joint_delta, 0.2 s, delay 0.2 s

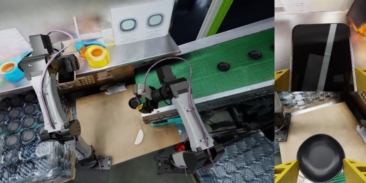R joints 20 83 94 -79 -46 -62, 230 -21 308, 0 77 -64, 100 1 1, 55. L joints 16 101 141 -88 3 1, 369 326 402, 65 13 -75, 23 -97 3, 78. Camera -90 -33 927, 52 3 -85, 3 -100 -2

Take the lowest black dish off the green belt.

R522509485500479481493 L499521489521466494493
